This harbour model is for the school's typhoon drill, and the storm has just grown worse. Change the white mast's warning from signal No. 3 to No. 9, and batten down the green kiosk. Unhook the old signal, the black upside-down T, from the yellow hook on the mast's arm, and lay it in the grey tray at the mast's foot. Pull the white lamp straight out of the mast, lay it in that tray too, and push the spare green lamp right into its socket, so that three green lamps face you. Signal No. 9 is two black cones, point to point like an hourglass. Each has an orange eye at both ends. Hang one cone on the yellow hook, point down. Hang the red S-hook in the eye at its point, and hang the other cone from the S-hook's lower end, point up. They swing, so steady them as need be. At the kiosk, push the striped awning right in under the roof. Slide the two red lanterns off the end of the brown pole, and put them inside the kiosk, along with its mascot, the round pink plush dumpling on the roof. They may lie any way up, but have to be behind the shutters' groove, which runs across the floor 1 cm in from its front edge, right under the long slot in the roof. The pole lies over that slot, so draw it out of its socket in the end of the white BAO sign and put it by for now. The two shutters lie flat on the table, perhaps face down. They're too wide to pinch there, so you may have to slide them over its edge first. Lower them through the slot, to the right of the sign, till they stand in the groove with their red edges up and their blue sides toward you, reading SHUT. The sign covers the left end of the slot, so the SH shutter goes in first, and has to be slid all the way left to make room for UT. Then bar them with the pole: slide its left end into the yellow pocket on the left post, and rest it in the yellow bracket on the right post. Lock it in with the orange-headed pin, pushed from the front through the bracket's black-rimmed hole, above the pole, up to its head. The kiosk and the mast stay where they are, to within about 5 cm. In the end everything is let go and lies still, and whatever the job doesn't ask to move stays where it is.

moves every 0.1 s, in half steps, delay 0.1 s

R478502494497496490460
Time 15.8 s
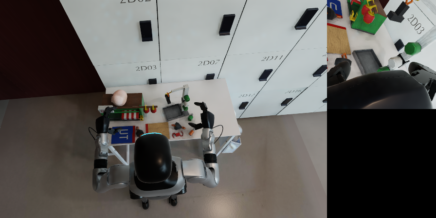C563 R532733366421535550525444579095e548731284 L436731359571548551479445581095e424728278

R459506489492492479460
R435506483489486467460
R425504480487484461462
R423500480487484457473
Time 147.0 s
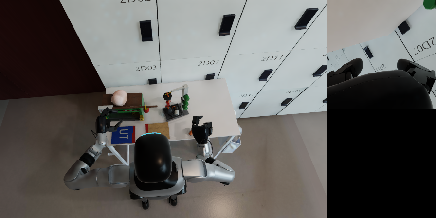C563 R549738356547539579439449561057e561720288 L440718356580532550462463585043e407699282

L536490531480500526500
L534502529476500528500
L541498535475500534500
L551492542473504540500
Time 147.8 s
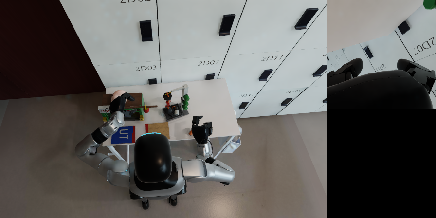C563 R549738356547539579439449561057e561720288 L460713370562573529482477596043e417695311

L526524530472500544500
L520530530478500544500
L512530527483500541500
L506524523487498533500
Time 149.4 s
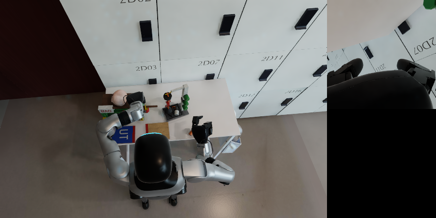C563 R549738356547539579439449561057e561720288 L469728375526597500494501600043e436686327

L501484512508500503500
L501488508506500502500
L500490506
L500494504
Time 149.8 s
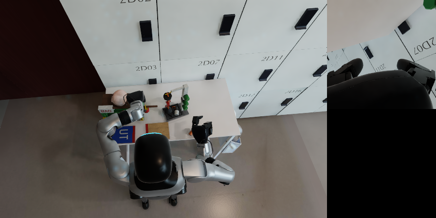C563 R549738356547539579439449561057e561720288 L470726376525597503494499600043e437685327

L500498504
hold
hold
hold
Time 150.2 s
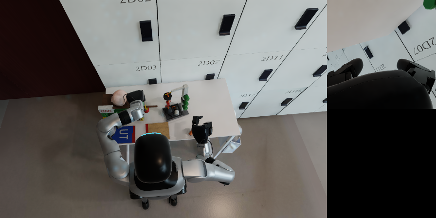C563 R549738356547539579439449561057e561720288 L469726376524597504493498600043e437685328

hold
L504512498
L506520498
L506526500
L502518502
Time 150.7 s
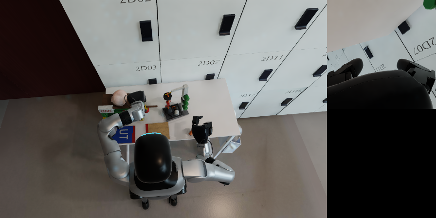C563 R549738356547539579439449561057e561720288 L471728376524597503494498600043e438687328

L502514502
L502516500
L504520498
L502520500
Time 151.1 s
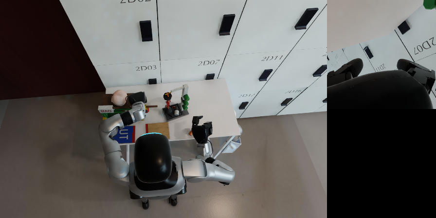C563 R549738356547539579439449561057e561720288 L471730376524597504494498600043e438688328

L502518500
L502514500
L500510498498500500460
L498506500498500500460
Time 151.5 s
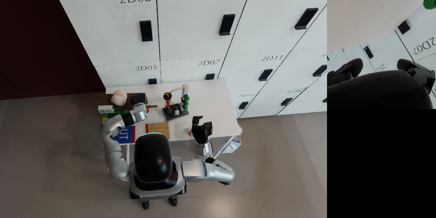C563 R549738356547539579439449561057e561720288 L472733376524597504494498600030e439690328

L498504498498498500473
L498504498498498500476
L498504498498498500476
L498504498498498500476
L498504498
L498504498
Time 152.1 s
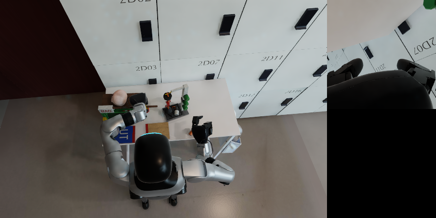C563 R549738356547539579439449561057e561720288 L472733376524597504494498600029e439690328

L498504498
L498504498
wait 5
L500500500
L502496500
L506496500
L510494499
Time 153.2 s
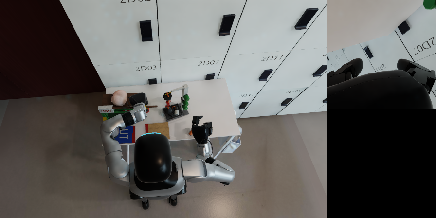C563 R549738356547539579439449561057e561720288 L472733376525597503493498600029e439690328

L520494500
L530496500
L542494503
L554494502504506496490
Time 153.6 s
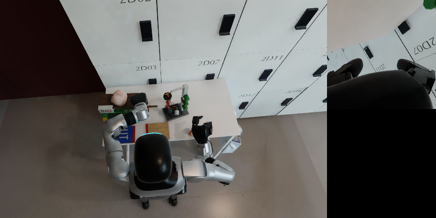C563 R549738356547539579439449561057e561720288 L473733377522598504490498599028e443691329

L556494503502506496490
L546492504504502498486
L544488508
L552488506504504496500e540486505
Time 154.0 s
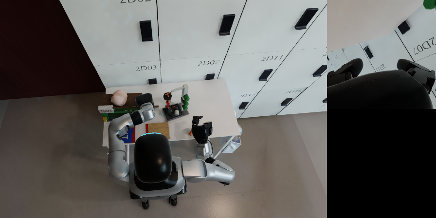C563 R549738356547539579439449561057e561720288 L481734376522597503490499600009e448692330

L500500500500500500500
L500500500500500500496
L504496498
L518494499
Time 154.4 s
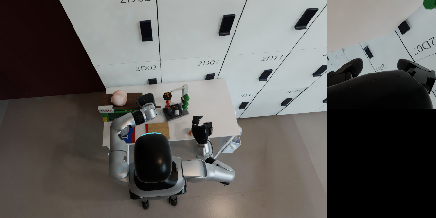C563 R549738356547539579439449561057e561720288 L483735376523597502491501600009e450691331

L512492501
L510490503
L510490503
L510490503
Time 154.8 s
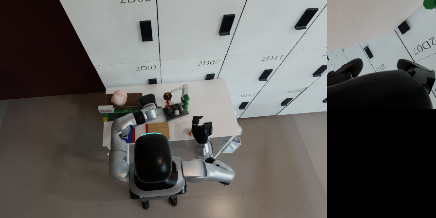C563 R549738356547539579439449561057e561720288 L484735376524597501491501600009e451691331

L508492503
L504494502
L502494502
L500496504
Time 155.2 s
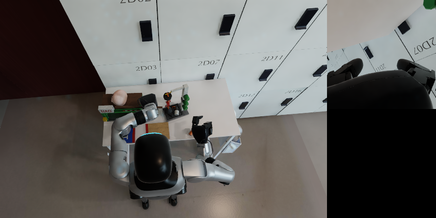C563 R549738356547539579439449561057e561720288 L484734376524597501492501600009e451691331

hold
hold
hold
hold
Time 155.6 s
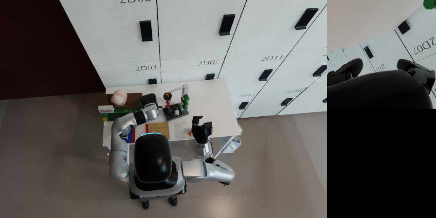C563 R549738356547539579439449561057e561720288 L485734376524597502492500600009e451691331

hold
hold
Le498530498
Le501556492
L500492504
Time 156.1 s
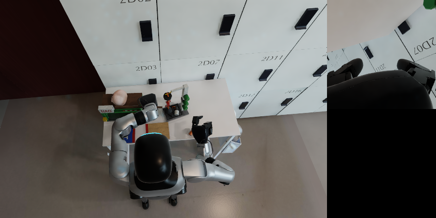C563 R549738356547539579439449561057e561720288 L484735376523597500493501600009e451693331

L500488504
hold
L503510490494498496496
L503510490494498496496
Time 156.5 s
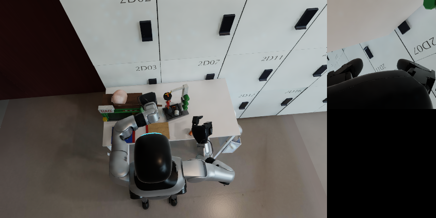C563 R549738356547539579439449561057e561720288 L484733377523597504492498600009e451696330

L502506494
L500504496
L500504498
hold
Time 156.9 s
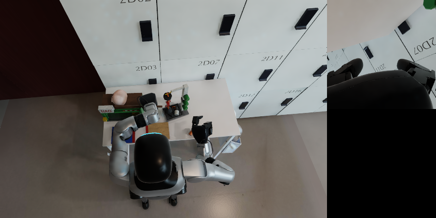C563 R549738356547539579439449561057e561720288 L484734376524597502492499600009e451697330

hold
hold
hold
L498496498498500496496
L498492498499500490496
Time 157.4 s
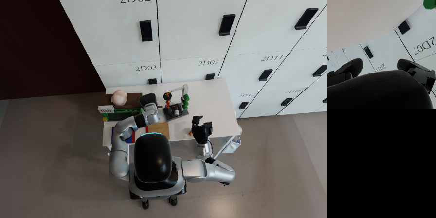C563 R549738356547539579439449561057e561720288 L484734376524597502491500600009e451698330

L500488498499502486496
L500488496499502486496
L500488496499502484496
L500488496499502484496
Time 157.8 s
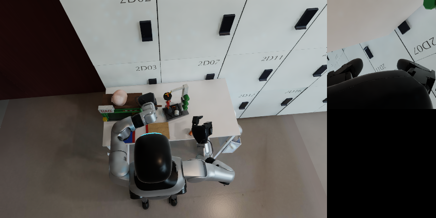C563 R549738356547539579439449561057e561720288 L484732376532595502492500600009e448698329

L498488496501502484496
L498488498501500484496
L498488498499500484496
L498486498499502484496
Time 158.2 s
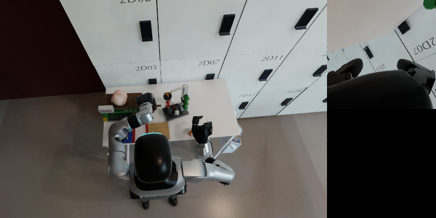C563 R549738356547539579439449561057e561720288 L483730376540592503491501600009e444700328

L496490498499502486496
L498492496499502486496
L500494496499502488496e482492497
L498492498501500488496e482490497
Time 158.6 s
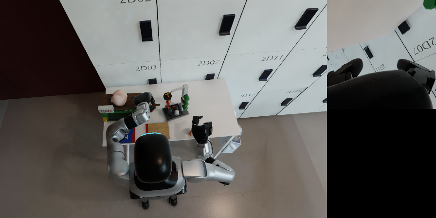C563 R549738356547539579439449561057e561720288 L482729376547588503491501600009e442700328

L498494498499502488496
L500494496499502488496
L502494498501502492496
L504496498
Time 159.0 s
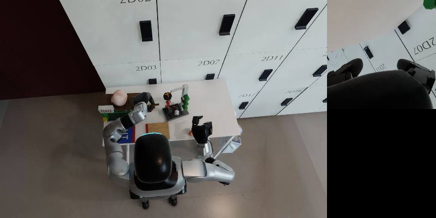C563 R549738356547539579439449561058e561720288 L481728376551586503491501600009e439699327

L502496498
hold
hold
hold
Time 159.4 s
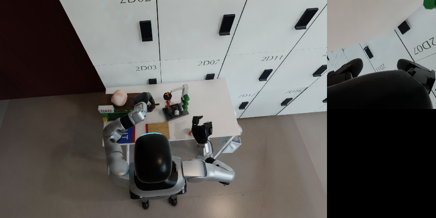C563 R549738356547539579439449561058e561720288 L481728375552585503492501600009e439699327

hold
hold
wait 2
L496502500
L492502499
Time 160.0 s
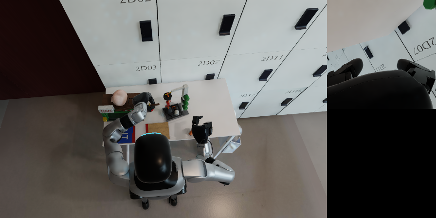C563 R549738356547539579439449561058e561720288 L481728375552585503492501600009e438699327

L490504501
L492504499498500502496
L492504499
L488506499
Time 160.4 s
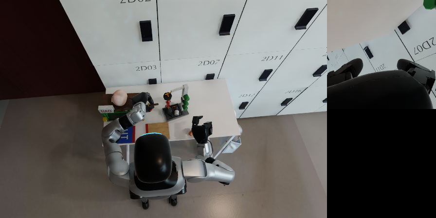C563 R549738356547539579439449561058e561720288 L480728375552585503491502600009e437699326

L492504499
L496504500
L498504500
L498504500
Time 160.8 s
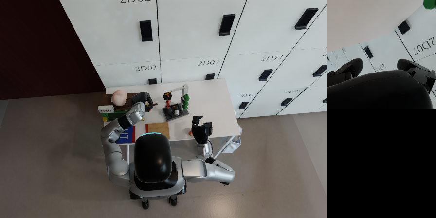C563 R549738356547539579439449561058e561720288 L479728376552585503491502600009e437699326

hold
hold
hold
hold
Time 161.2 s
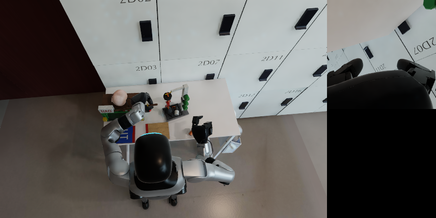C563 R549738356547539579439449561058e561720288 L479728375552585503492502600009e437699326

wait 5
L496502500
L496504502502498504496
L494506502
L492508501
L492510501500498504496
L490512501
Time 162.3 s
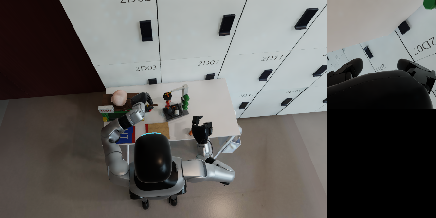C563 R549738356547539579439449561058e561720288 L479729375551586503492502600009e437699326

L488512501498498506496
L488512501498498506496
L488512499
L488510499
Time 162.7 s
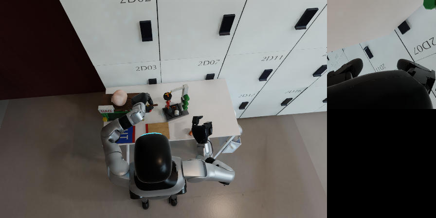C563 R549738356547539579439449561058e561720288 L479730375550587502494501600009e437699326

L488508499498496504540
L488508499498496502540
L490508499498496502535
L504500498500502498524
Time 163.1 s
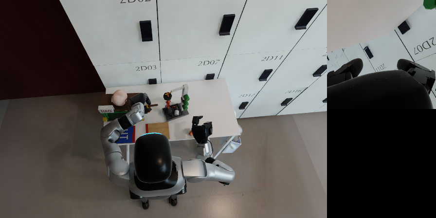C563 R549738356547539579439449561058e561720288 L476731376548588503490503599027e436699326

L506498500502502498516
L506498500502502498511
L504498500500502498509
L504498500500502498507
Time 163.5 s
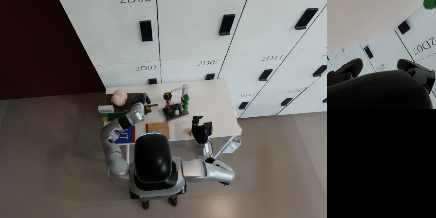C563 R549738356547539579439449561058e561720288 L476731376548588503490502600041e436699326

L502500498500500500506
L500500500500500500505
L500500500500500500505
L500500500500500500505
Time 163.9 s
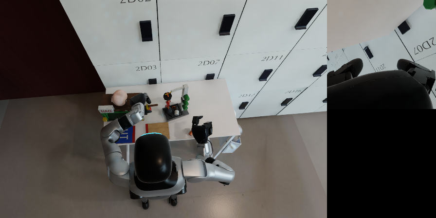C563 R549738356547539579439449561058e561720288 L477731376548587502491502600042e436699326

L500500500500500500505
L500500500500500500505
L500500500500500500505
L500500500500500500505
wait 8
L494500502502500504500
L488502503501500508500
L484504503501500512500
L484502503503500514500
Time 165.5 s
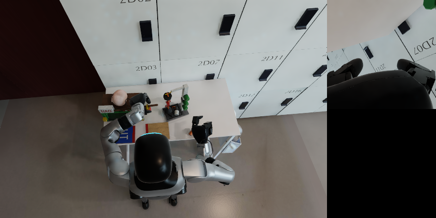C563 R549738356547539579439449561058e561720288 L476732376546589503491502600043e436699326

L488500503503500510500
L492500503502498506500
L496498502502500502460
L496496502502500502460
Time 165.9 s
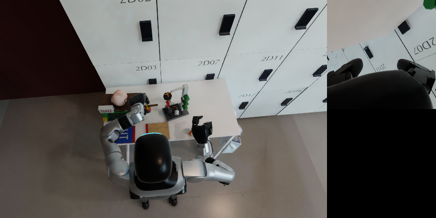C563 R549738356547539579439449561058e561720288 L474732376543590503491501600034e436698326

L498496502502500502469
L498498502502500502476
L498498502502500502476
L500498502502500500476
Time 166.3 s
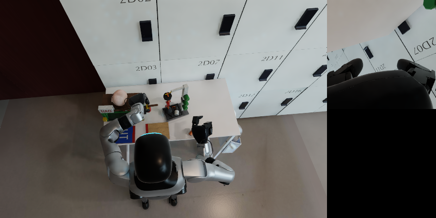C563 R549738356547539579439449561058e561720288 L474732376542591503491500600029e436698326

hold
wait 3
L506496498
L510494499
L518494497498500496490
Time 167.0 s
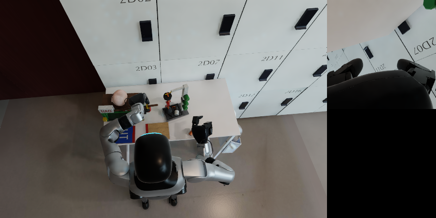C563 R549738356547539579439449561058e561720288 L474731376542591504491500600029e437698326

L524492498
L530492498
L530494498498498496490
L532494497497498494490
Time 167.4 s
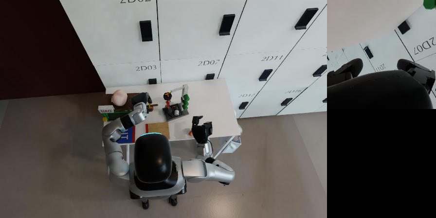C563 R549738356547539579439449561058e561720288 L479730376543590505492499600029e440698327

L532494497497498494490
L536494497
L536494499
L534494499498498496490
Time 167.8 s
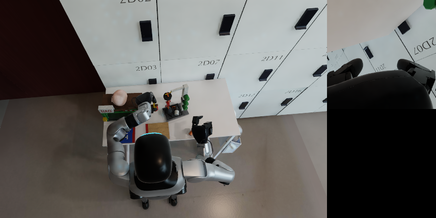C563 R549738356547539579439449561058e561720288 L485728376545589504491499600029e444699329

L530494498
L524496498e518484505
L518496499e514480505
L518504495
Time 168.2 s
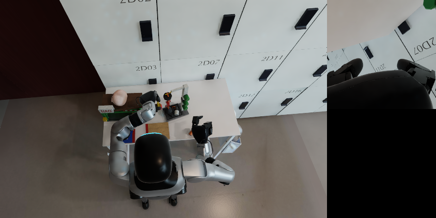C563 R549738356547539579439449561058e561720288 L490726377547588506490498600029e449697330

L519508493
L520504496
L518500495
L512502497
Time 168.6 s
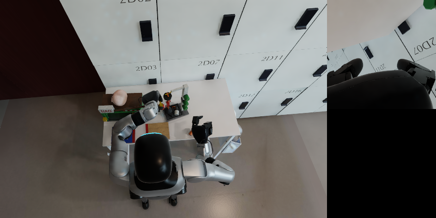C563 R549738356547539579439449561058e561720288 L493726377547588506490499600029e451696330

L506504497
L504504496
L504502494
L504502494
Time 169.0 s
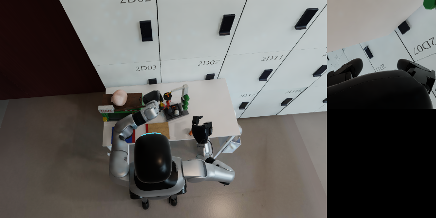C563 R549738356547539579439449561058e561720288 L493726377546588506490499599029e452696330

L504502494
L504502496
L504500498
hold
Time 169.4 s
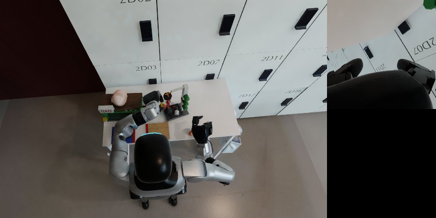C563 R549738356547539579439449561058e561720288 L494726376547588505490500600029e452696330

hold
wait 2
L499498488
L498492478
L496488470
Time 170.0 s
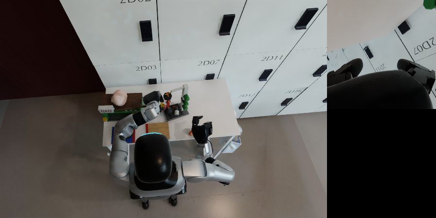C563 R549738356547539579439449561058e561720288 L494726374547588504491500600029e452696330

L492488471
L489488463
L490488455
L492490445494502496490
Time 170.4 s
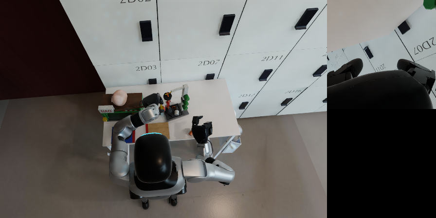C563 R549738356547539579439449561058e561720288 L492723369546589507489498599029e449697330

L499486444495504490490
L492484447498502476490
L486488449499500466490
L474492454501492458490e418522469
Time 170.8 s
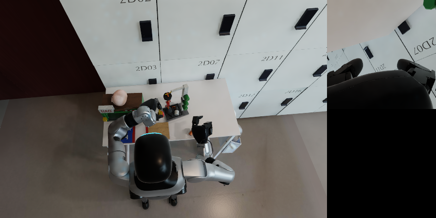C563 R549738356547539579439449561058e561720288 L490721361555583506489500599029e441698327

L468496455502488456490e415522459
L451512458501482460490
L447522458499480462490
L464508477502484474490
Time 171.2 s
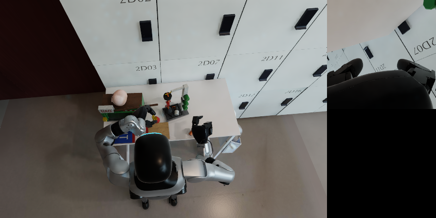C563 R549738356547539579439449561058e561720288 L481724353572568512478506597029e427703319

L459504489508482479490e450508448
L445516489506478478490e445506433
L445522487503478482490
L453522488504478478490
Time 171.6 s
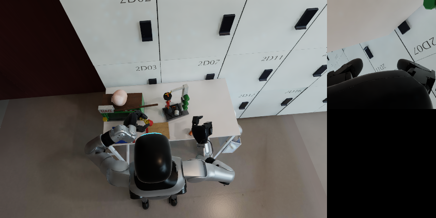C563 R549738356547539579439449561058e561720288 L472727350577559523466508594029e418707308

L442522495506470478490
L450520498505476484490
L458516503507474485490
L452524504507468485490
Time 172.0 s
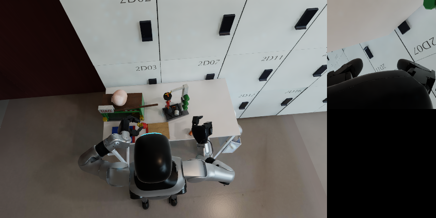C563 R549738356547539579439449561058e561720288 L463731350579550536453511588029e414710297

L447534508505460484490
L451532514507456485490
L458534519509456485490
L462536519507456487490
